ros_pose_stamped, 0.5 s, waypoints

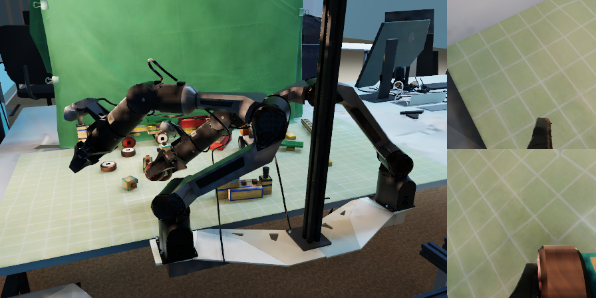R 208 298 90, 15 79 -60, 76 -48 -44, 75. L 110 475 186, 37 63 -68, 85 -52 -2, 52. Camera -689 424 499, 88 -31 -36, -33 -94 0
right_pose: {position: {x: 0.2077, y: 0.2976, z: 0.0896}, orientation: {x: -0.823, y: -0.349, z: -0.250, w: 0.372}}
right_gripper: {position: 0.0752}
left_pose: {position: {x: 0.1100, y: 0.4748, z: 0.1864}, orientation: {x: -0.803, y: -0.444, z: -0.342, w: 0.202}}
left_gripper: {position: 0.0518}

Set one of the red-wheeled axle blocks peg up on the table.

right_pose: {position: {x: 0.1969, y: 0.3589, z: 0.0934}, orientation: {x: -0.733, y: -0.335, z: -0.453, w: 0.381}}
right_gripper: {position: 0.0639}
left_pose: {position: {x: 0.1109, y: 0.4759, z: 0.1921}, orientation: {x: -0.799, y: -0.441, z: -0.352, w: 0.208}}
left_gripper: {position: 0.0525}
